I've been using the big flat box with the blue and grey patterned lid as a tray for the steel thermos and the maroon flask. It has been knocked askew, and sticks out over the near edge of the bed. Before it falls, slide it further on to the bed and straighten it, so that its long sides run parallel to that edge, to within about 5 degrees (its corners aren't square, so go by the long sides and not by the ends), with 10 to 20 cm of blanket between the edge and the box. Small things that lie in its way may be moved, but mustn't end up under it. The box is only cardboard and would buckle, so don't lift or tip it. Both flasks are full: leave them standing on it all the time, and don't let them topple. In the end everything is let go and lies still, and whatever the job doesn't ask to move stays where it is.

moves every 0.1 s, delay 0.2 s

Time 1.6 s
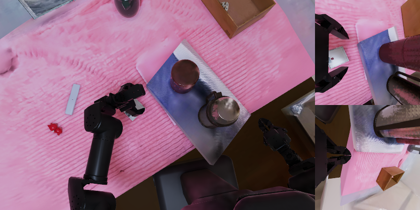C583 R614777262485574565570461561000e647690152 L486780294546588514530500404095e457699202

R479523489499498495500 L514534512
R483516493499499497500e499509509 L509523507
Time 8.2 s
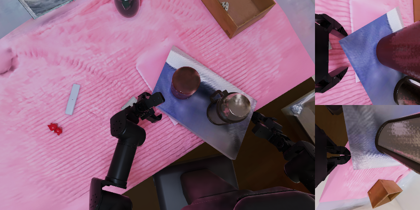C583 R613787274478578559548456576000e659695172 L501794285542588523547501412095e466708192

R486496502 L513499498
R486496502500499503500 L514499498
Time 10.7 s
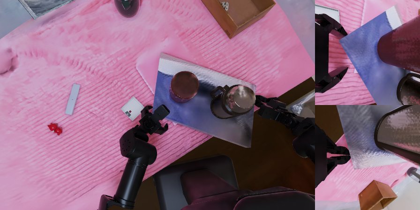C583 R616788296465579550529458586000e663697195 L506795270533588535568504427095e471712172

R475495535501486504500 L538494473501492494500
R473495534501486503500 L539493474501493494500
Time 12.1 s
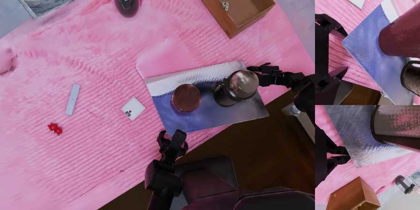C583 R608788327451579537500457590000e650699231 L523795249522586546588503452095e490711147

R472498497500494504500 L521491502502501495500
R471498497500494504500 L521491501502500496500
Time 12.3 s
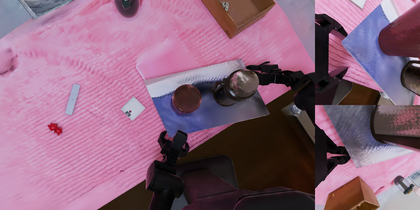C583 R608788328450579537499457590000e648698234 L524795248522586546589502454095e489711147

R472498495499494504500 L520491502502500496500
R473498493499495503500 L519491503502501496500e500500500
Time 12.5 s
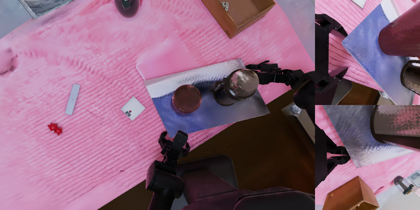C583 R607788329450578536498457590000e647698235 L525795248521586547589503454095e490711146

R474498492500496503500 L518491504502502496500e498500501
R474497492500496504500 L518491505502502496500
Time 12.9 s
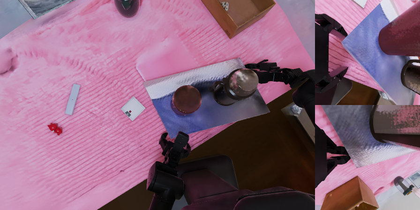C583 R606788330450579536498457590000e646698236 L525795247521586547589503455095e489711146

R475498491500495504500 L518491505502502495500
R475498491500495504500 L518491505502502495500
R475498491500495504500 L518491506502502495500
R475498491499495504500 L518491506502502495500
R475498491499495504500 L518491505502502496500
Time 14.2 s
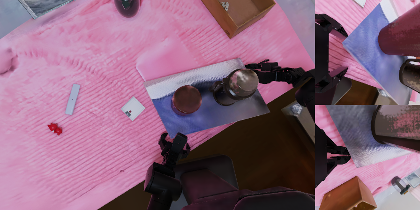C583 R607788329447578534498459591000e647697236 L525795247524584548589501454095e488710145

R535493467493513506540 L495496498502499499500e490495495
R538495458492514506539 L492496501503499498500e486495495
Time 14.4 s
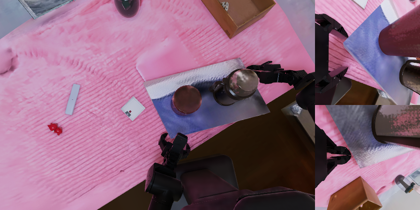C583 R613787325449578536507463592006e652698229 L525794247522585548590502456095e488710144

R535495456491514507521 L489497504504499498500
R531497452491513507509 L491498506503498498500
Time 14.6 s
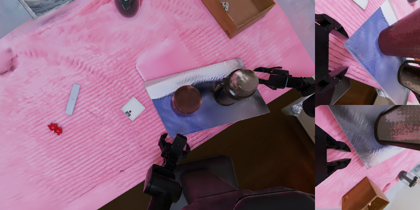C583 R619786319449578536516467593031e657697223 L524794247523583550590501456095e487709144

R529497451492514507500 L491500504502498499500
R525498449492514507500 L494499506502499498500
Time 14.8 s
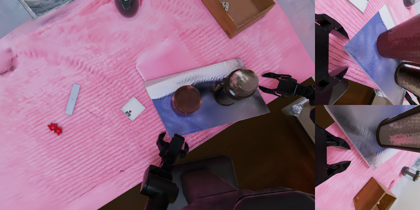C583 R626785310449578536527475593044e663695214 L523793248524581553590501457095e485708143

R524499448492513506500 L495500504502499498500
R522500447492513506500 L494501503
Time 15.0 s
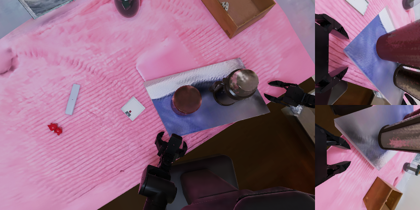C583 R633785297448577537541484590045e669691202 L522792250525580554591500458095e485708143

R521500447492513506500e506486454 L495501502
R501503456493511505500e498495461 L497501501e493499502
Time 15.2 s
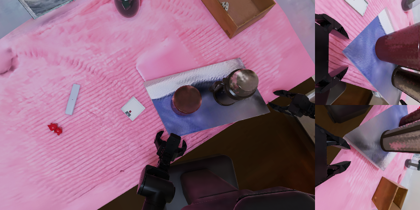C583 R637785287448577538550491586045e672688194 L521792251526579556591500458095e485708143

R478506466495509504500 L497500500e492499501
R470504484498504503500 L498501499
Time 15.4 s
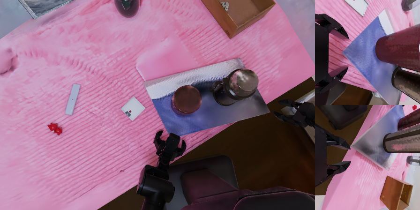C583 R639786277449577537557498582045e672686186 L520792251526579556591499459095e484708143

R474503495
R485501502
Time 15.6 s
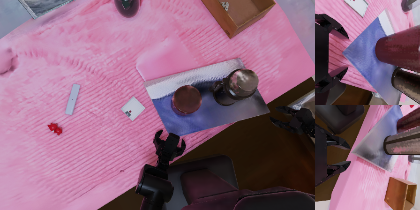C583 R633787272449577537559501580045e671686182 L520792251526579556591500458095e483708143

R493500501
hold
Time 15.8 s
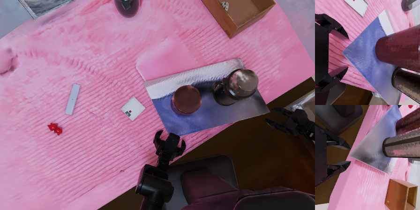C583 R631787273449577537559501580045e670687182 L520792251526579556591500458095e483708143

hold
hold
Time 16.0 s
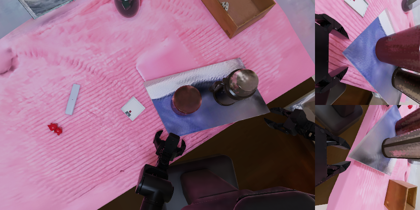C583 R630787273448577537559501580045e670687182 L520792251525579556591500459095e483708143

hold
hold
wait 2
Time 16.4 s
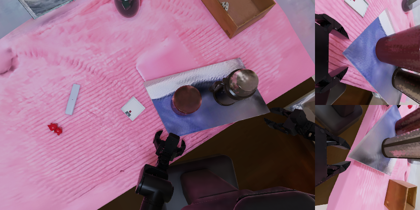C583 R630787273448577538560501580045e670687182 L520792251525579556591500459095e483708144

R495500502 L501500504501500500500
R491500505501501500500 L503501507
R489500505 L504501508
R490501504 L504501508
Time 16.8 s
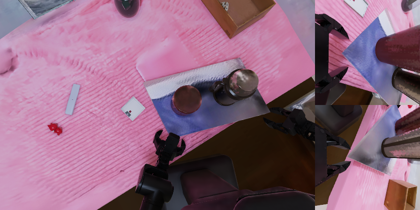C583 R628787274449577539560500580045e669688182 L520793252525579556591500458095e483709144

R493500505 L502501506
R495500506501499500500 L502501505
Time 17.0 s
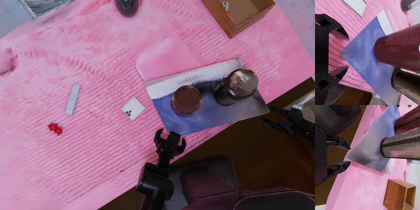C583 R627787274449577539560500580045e669689182 L521793253525579556591500458095e483709145

R496500510501498500500 L501500504500498500500
R496499514500497501500 L500500505
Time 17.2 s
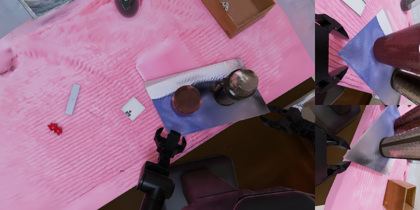C583 R626788275449577539560499580046e668690183 L521793255525579556591500459095e484710146

R494497521500496500500 L499500507501497499500e500502504
R494496527501496500500 L498499509501495500500
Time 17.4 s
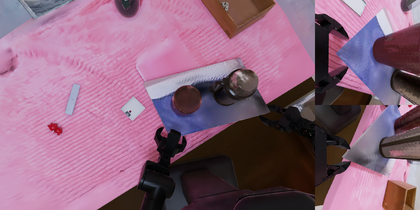C583 R625789277448577537559501581047e668691185 L521793255525579556592500460095e484710147

R492496534502495500500 L497499512501495500500
R491496537502494500500 L498498513500494500500
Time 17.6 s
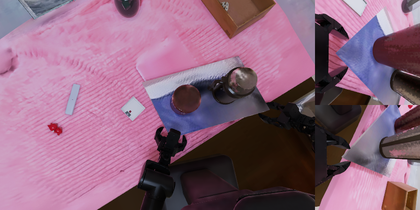C583 R624789281447577535557501582048e667692190 L521793256523579557593500463095e485711148

R490495540502493500500 L497498515500493500500
R490495540501493501500 L497498516501493500500e503505510
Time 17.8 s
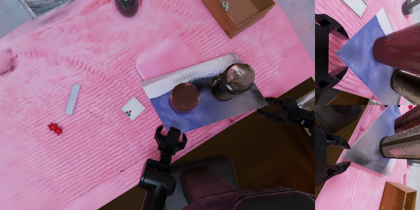C583 R622789288446577534553500585048e666694196 L520794258521579558594500466095e487712149

R490495540501494501500 L497498516501494500500e500504511
R489496539502494500500 L496498516501495501500
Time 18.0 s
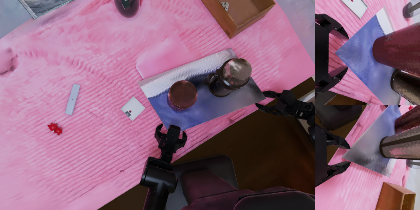C583 R620789295444577530548501588048e664696203 L520793261518579559596499472095e488712150

R488496539502494500500 L497498515501494500500
R488496536501495501500 L497499514501493500500
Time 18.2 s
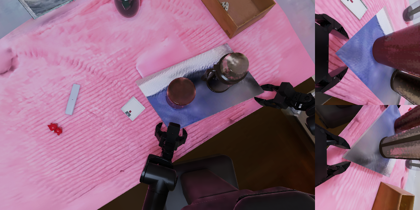C583 R619789300443577529545500589048e662697208 L520793263516579559596500474095e489713152

R491496525501497501500 L496499511501495500500e497502509
R492497520501498501500 L497499509500497500500e492502509
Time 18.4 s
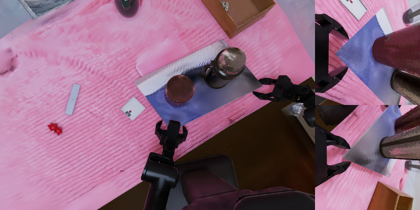C583 R617788309442577526541500591048e658699217 L520793266513579560598500479095e491714154

R492498518500497501500 L496498510501498501500
R492497519 L497498510501497501500
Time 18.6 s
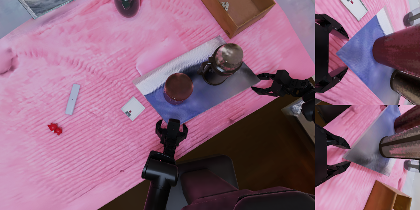C583 R616788312441577525539500592048e656699221 L520793267512579560598499481095e491714155

R494497515501498501500 L497498508501497501500
R494498511 L497498507e493501507
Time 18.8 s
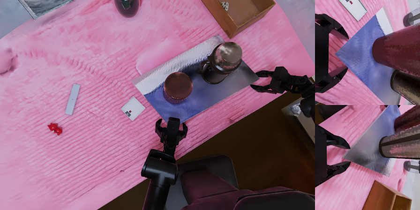C583 R615788315441577524538500593048e653699225 L520793268511579560598499482095e491715156

R495498510501498501500 L497498506501498500500e489500507
R495497509 L496498507
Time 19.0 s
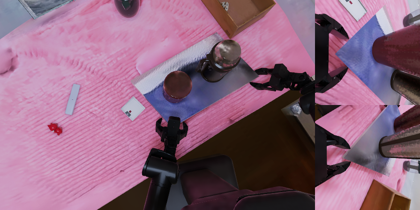C583 R614788317440577523537500593048e652699227 L520793269510579561599499484095e490715157

R495497509 L497498506501498501500
R495498508500499500500 L497498506
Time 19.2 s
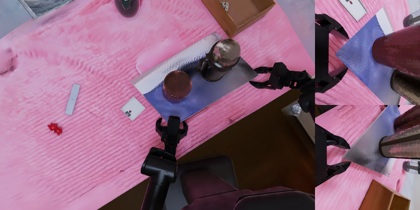C583 R614788318440577523536500593048e651699229 L520793269510579561599499484095e489715158

R495498508 L497499505e493500506
R495498508 L497499505501498500500e491500506
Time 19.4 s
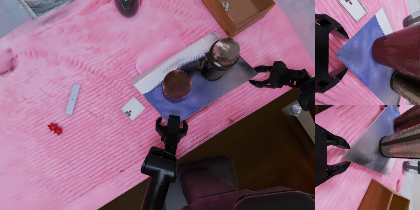C583 R613788320440577522535500594048e649699231 L520793270509579561599500486095e488715159

R496497506 L496498505
R497497503 L497498504
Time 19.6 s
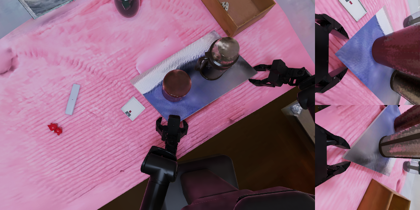C583 R613788321440577522535500594048e648699232 L520793271509579561599499487095e488715160

R497498502 L497499503
R497498502 L497499503
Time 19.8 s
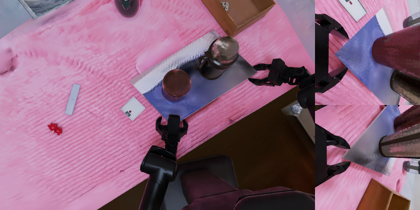C583 R613788321440577522535500594048e648699233 L520793271509579561599499487095e487715160

R497498502 L497499503
R497498502 L498499502
R497498502 L498499502
R497498502 L498499502
R506497499 L497498493
R514496496 L496497484
R525489492501499501540 L495491474
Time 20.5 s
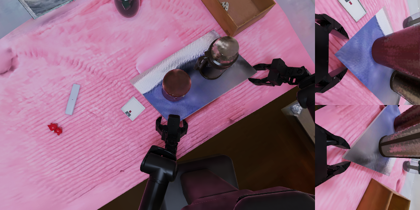C583 R613788321440577522534500594048e648699232 L519793270508578562599500487095e486715159

R533485489500500500540 L497486468
R533472490500500499539 L499474468
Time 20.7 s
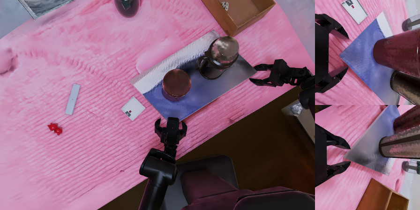C583 R616786320439576522534500594054e651698231 L517791266507578562599501488095e485713155

R528462491500500499522 L499465470e488485473
R521457494500500500510 L500459479e490487478
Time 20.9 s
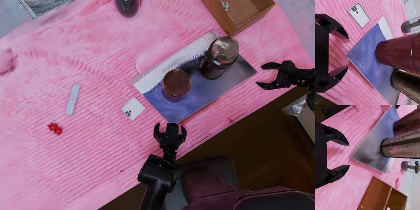C583 R623782318439576522534500594084e657696227 L517787260507578562599501488095e483711149

R516458494 L500459484
R510468497 L501468490
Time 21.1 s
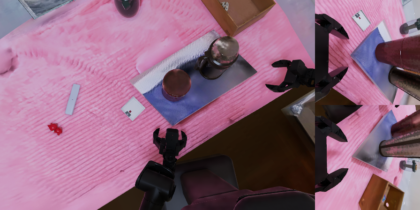C583 R627773316439576522535500594095e662692223 L516778255507578562599501488095e481708144

R506477499 L501478494
R503489498 L502491496
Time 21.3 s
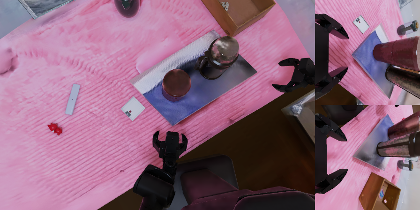C583 R629766316439576522534500594095e666690221 L516771254507578562599500488095e480707142

R503495499 L502497498
R502499499 L502501498
